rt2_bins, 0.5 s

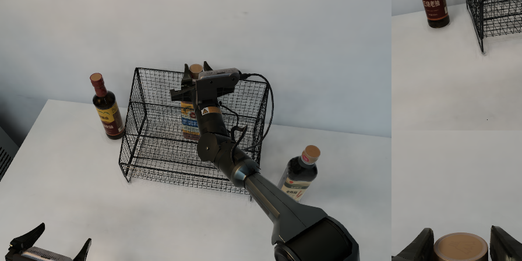R 557 50 294, 94 33 7, 33 -94 -1, 40. L 171 283 131, 91 -7 -40, -13 -98 -13, 100. Camera 23 -25 781, 58 8 -81, 14 -99 0

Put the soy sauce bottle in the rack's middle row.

0 129 127 133 128 126 127 10 128 128 128 128 128 128 0
